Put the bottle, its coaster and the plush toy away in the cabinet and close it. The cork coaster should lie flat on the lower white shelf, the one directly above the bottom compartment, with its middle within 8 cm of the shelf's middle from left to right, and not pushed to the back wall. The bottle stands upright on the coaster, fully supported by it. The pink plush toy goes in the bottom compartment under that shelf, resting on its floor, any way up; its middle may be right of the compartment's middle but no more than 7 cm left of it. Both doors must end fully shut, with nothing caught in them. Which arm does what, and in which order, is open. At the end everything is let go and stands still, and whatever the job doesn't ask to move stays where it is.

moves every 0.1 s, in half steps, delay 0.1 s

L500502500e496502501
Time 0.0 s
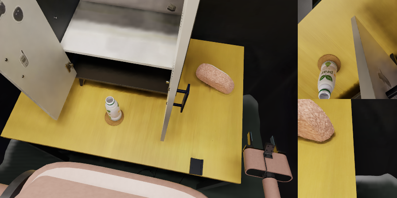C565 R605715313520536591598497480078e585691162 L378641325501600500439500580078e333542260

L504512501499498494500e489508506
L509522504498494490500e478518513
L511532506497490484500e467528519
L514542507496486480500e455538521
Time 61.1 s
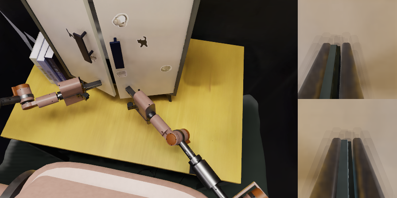C565 R473720369439513578493401512000e573708248 L444721376590514542488599493000e323659310

R500500549503492495500 L519498543504514501500
R502500538502494498500 L513500536502510502500
R502502532502494498500 L510502531500508502500
R503502524 L509500523500506500500
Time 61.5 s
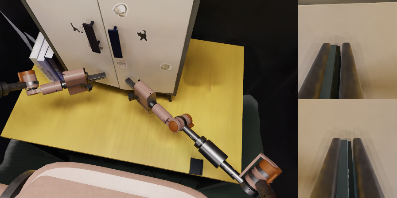C565 R473720378435513575493401511000e583700268 L448721385593514534487599495000e330657319

R504500518e508480529 L506500517
R502500512 L502500510
R499502506 L501500506
Le506492509
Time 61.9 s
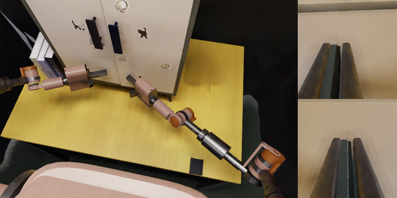C565 R474721382434514574491401511000e585695275 L449721388594514533487599495000e333656322

Le504492509
hold
hold
hold
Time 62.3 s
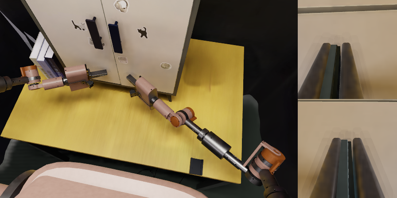C565 R474721382435514574491401510000e585695275 L449721388594514532487599495000e334655323

R500500502 L500500502
R501500504 L501500504
hold
hold
hold
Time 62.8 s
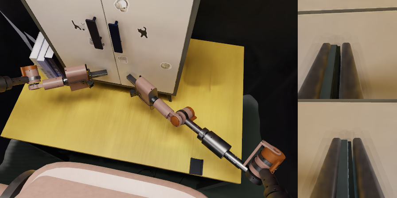C565 R474721382435514574491401510000e585694276 L449721388594514532487599496000e334655324

hold
R503500504
R501500506
hold
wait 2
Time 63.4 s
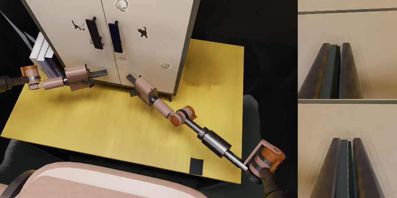C565 R474721383434514574491401511000e585694276 L449721388594514532487599496000e334655324

hold
R500500492 L498500492
R498500482 L496500482
R501500453500500500540 L483500456500502500540
R504500430500500500540 L469500435500502500540
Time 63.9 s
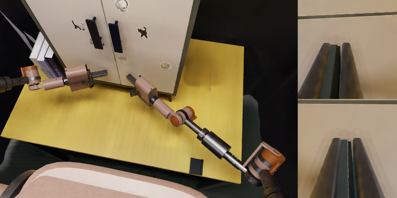C565 R474720381435513574491401510008e585696272 L449720386594514532487599496008e333654322

R517498413497500505540 L452500422500500500540
R525500403496500503539 L440500416500500500539
R522502426498502500526 L450500437500500500526
R515500452498502502505e512516449 L467500460500500500505
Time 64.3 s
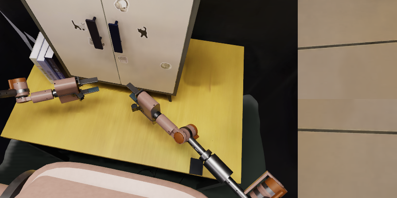C565 R476720363434514574491401510076e586707252 L439721371594514532486599496075e323653313

R507500476e518502486 L484500481
R503500495505498497500 L495500495
hold
Re494502493
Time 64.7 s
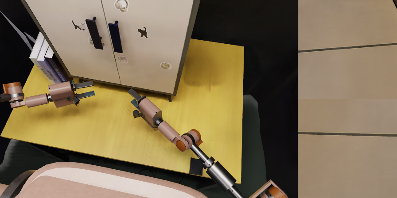C565 R478721358434513574491401510079e587708247 L436721368594514532486599496078e319652310

Re492504489
hold
hold
hold
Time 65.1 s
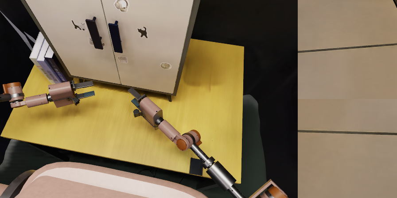C565 R478720359434513574491401509079e587708247 L436721367594514532486599496078e319652310

hold
hold
hold
hold
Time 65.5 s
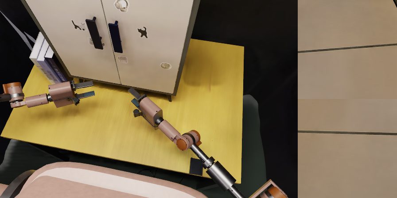C565 R478720359434513574491401510079e587708247 L436721367594514532486599496078e319652310

hold
hold
hold
hold
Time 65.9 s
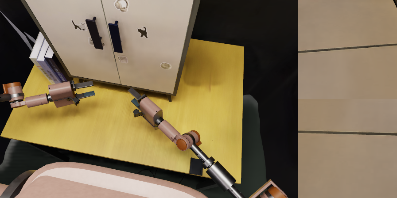C565 R478720359434513574491401510079e587708247 L436721367594514532486599496078e319652310

hold
hold
hold
hold
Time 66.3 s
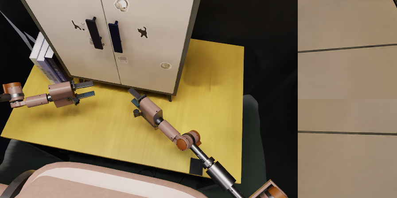C565 R478720359434513574491401510079e587708247 L436721367594514532486599496078e319652310

hold
hold
hold
hold
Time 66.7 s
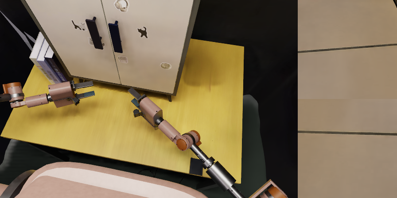C565 R478720359434513574491401510079e587708247 L436721367594514532486599496078e319652310

done
